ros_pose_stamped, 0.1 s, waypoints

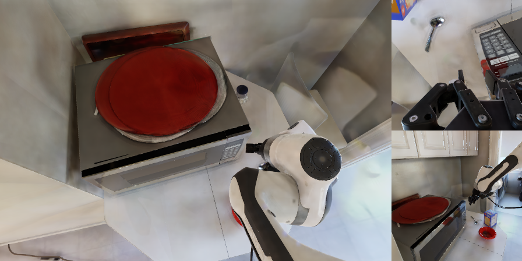R 588 -102 279, 42 -5 -91, 13 99 1, 40. Camera 344 131 923, 45 -3 -89, -7 -100 0
pose: {position: {x: 0.5877, y: -0.1022, z: 0.2795}, orientation: {x: 0.065, y: 0.974, z: -0.010, w: 0.215}}
gripper: {position: 0.0395}

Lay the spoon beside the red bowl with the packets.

pose: {position: {x: 0.5947, y: -0.1428, z: 0.2495}, orientation: {x: 0.116, y: 0.975, z: -0.023, w: 0.190}}
gripper: {position: 0.0400}
